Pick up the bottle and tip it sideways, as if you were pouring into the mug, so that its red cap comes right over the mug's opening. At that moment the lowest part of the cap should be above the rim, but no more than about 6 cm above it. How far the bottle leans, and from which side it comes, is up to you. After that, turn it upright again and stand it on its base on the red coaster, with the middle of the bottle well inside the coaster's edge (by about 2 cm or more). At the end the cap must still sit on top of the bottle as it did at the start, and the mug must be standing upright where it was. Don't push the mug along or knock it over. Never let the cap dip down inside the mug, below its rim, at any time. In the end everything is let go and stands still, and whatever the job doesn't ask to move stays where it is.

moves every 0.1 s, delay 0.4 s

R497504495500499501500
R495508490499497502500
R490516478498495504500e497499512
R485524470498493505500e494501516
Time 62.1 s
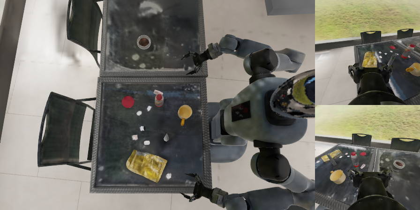C578 R536799370423560480476501597103e680758363 L530799201420557521527501596102e679749199

R485530462497492504500
R483530463497492505500
R481529462497493505500
R480530464498494504500
R479529463497494504500
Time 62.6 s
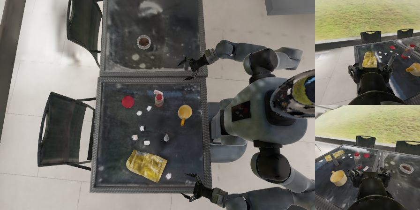C578 R531806361421555473468500595102e677759367 L530799201420557521527501596102e679749199

R479529464497494504500
R479526469498495503500e476521503
R479523473499496502500e476519504
R484515483
R489510490
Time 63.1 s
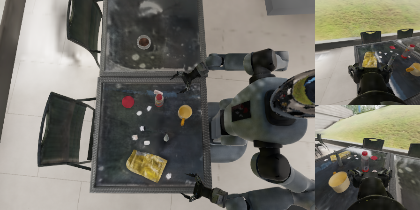C578 R521820342420546461456500590102e668769368 L530799201420557521527501596102e679749199

R495505496
R499502498
hold
hold
R494504497
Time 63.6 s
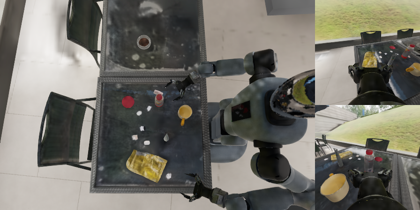C578 R514828332421543456452500588102e659777368 L530799201420557521527501596102e679749199

R488507494
R477512488
R469517484
R469517483499500500489
R472515485499500500489e471514501
R481511490500500500479e479508506
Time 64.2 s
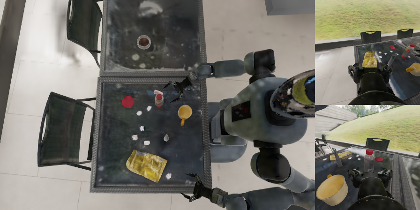C578 R510830331421543457452500588102e655779368 L530799201420557521527501596102e679749199

R489508493500499500484
R495505497500500500460
R498501499500500500460
R500500499500500500469
R500500499500500500481
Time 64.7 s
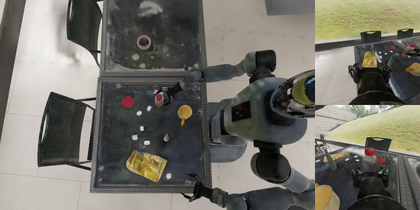C578 R497837324421543456452500588085e643787367 L530799201420557521527501596102e679749199

R500500499500500500481
R500500499500500500481
R500491499
R500482499
R499468500
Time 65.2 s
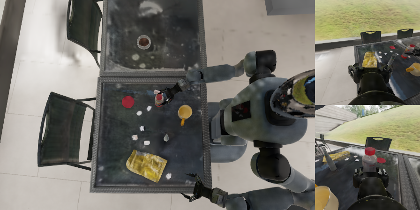C578 R496838323421543456452500588059e642787367 L530799201420557521527501596102e679749199

R499460502e503494512
R498471501e502496511
R499488501
R500498501
R500498501
R499498501
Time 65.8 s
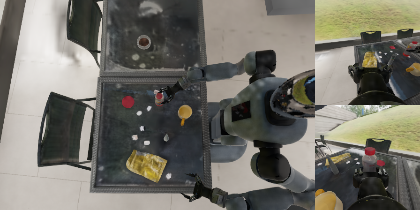C578 R497827323421543456452501588059e643786369 L530799201420557521527501596102e679749199

R499498501
R499498501
R499498501
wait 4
R504499500502498500490
R507498500503496500490
R516498500507492501490
R522498501511489502490
R524498501513488503490
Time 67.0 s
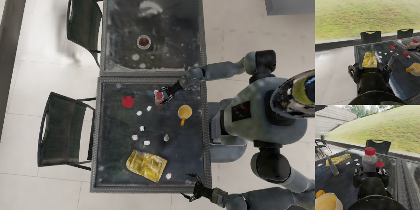C578 R497825323421543456452500588059e643785371 L530799201420557521527501596102e679749199

R523498500514488504490
R523500499514489504490
R523501498514489505490
R521502498514490506490
R520503499514491506490
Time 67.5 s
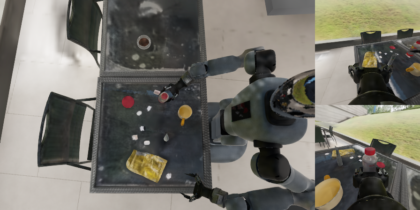C578 R505824325426548452439483577059e646779381 L530799201420557521527501596102e679749199

R519503498514492507490
R518503497514492507490
R517504496514493508490
R515503497514494509490
R515505496514495508490
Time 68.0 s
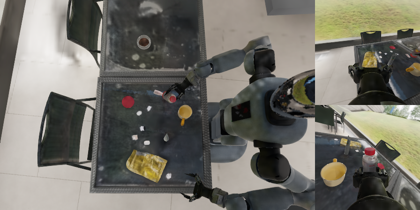C578 R514824326429552452431459560059e649770391 L530799201420557521527501596102e679749199

R514504496514495508490
R513504495514496509490
R511505495514496510490
R511506494513497509490
R510507496514498509490
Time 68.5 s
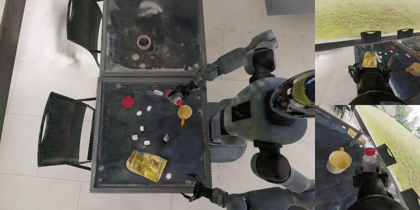C578 R521826326425552459435432534059e653763396 L530799201420557521527501596102e679749199

R510507496514498510490
R509507495513499510490
R508507496512500508490
R507506495510500507490
R504505497507500505490
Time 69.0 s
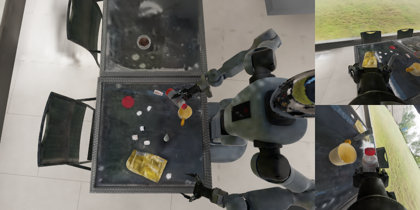C578 R525827325417545468450414510059e656761396 L530799201420557521527501596102e679749199

R504505498504500503490
R501502499502500502490
R501502499e503502495
Re503501495
R501501501
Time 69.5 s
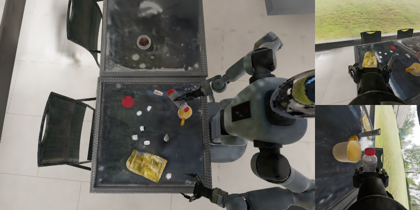C578 R527829324411538475462408493059e658762393 L530799201420557521527501596102e679749199

R501501501
R500501501
hold
hold
hold
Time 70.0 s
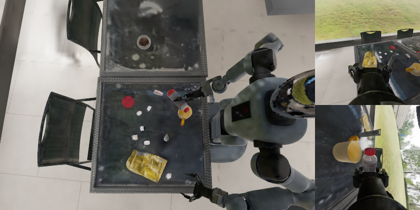C578 R527830323411538475463407492059e658762392 L530799201420557521527501596102e679749199

hold
R500500501498500498490
R499499501496500497490
R495495502492501494490
R493495502487501490490
R487491503486501490490
R483491504486501490490
R478491503485501490490
R475492503485502490490
R471492504486502491490
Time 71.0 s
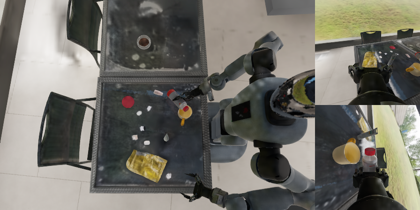C578 R527830323415544471453412504059e658762393 L530799201420557521527501596102e679749199

R468493503485502490490
R463494503485502490490
R459494503485502491490
R455495503485503491490
R452496503485503491490
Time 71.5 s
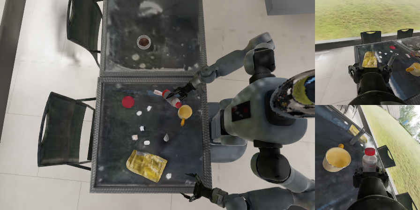C578 R516827324425552459435430530059e649768394 L530799201420557521527501596102e679749199

R447497502484503491490
R444498503484504490490
R442499502485504491490
R441500500485503492490
R441503500485502492490
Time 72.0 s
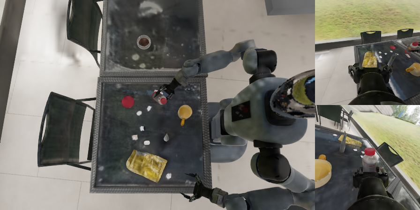C578 R496825324434553447425455549059e629779389 L530799201420557521527501596102e679749199

R441503501486503492490
R442506500488503493490
R443508499489502493490
R453510499491502495490
R461511500493502497490
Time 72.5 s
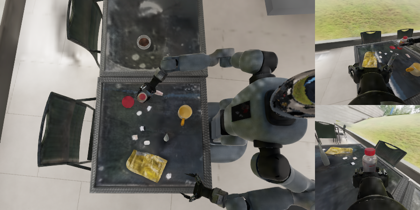C578 R470826324439549438423480561059e603787381 L530799201420557521527501596102e679749199

R478515499495501498490
R487515499497500499490
R495512499
R498508499
R500504499
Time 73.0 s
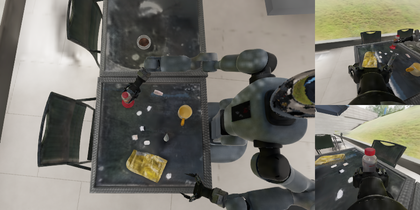C578 R444830325440544433425498566059e575783372 L530799201420557521527501596102e679749199

R500502498
R499500498
hold
hold
hold
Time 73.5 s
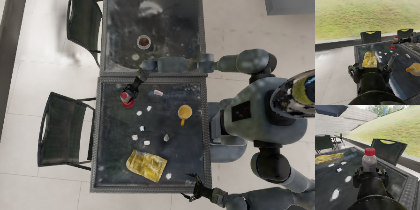C578 R441837325441543432425500566059e570782369 L530799201420557521527501596102e679749199

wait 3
R501500499500500500514
R501500499500500500510
R501500499500500500508
hold
hold
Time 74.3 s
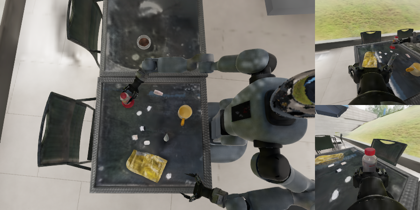C578 R441837325440543432425500566059e569781369 L530799201420557521527501596102e679749199

hold
hold
R502498504500500500534
R505496507500500500534
R511491515500500500524
R516487520500500500507
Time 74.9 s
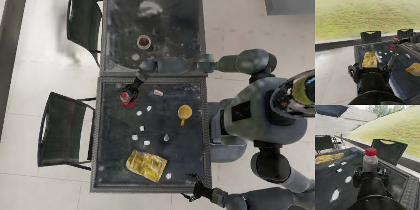C578 R441837324441543432425500566068e570782369 L530799201420557521527501596102e679749199

R520482525
R522478526
R520475525
R518473523
R513478515
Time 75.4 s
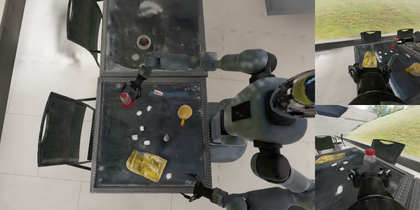C578 R445834329441543432425501566101e574783373 L530799201420557521527501596102e679749199

R508485510
R504493503
R501497502
hold
hold
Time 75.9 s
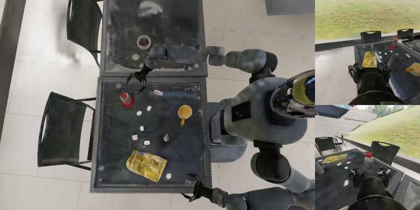C578 R455822340441543432425501566101e586783382 L530799201420557521527501596102e679749199

hold
hold
hold
hold
hold
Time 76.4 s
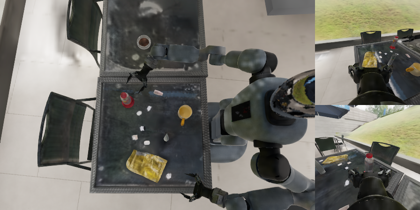C578 R456821341441543432425500566101e587783383 L530799201420557521527501596102e679749199

hold
hold
hold
hold
hold
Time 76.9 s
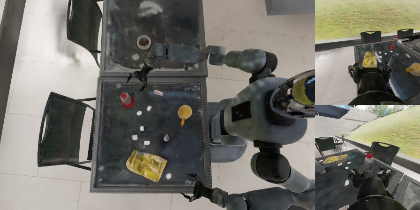C578 R456821341441543432425500566101e587783383 L530799201420557521527501596102e679749199

hold
hold
hold
hold
hold
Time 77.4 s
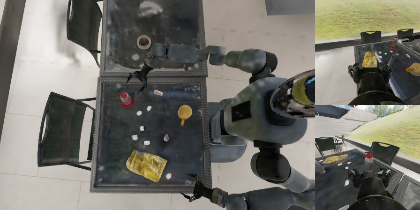C578 R456821341441543432425500566101e587783383 L530799201420557521527501596102e679749199

done
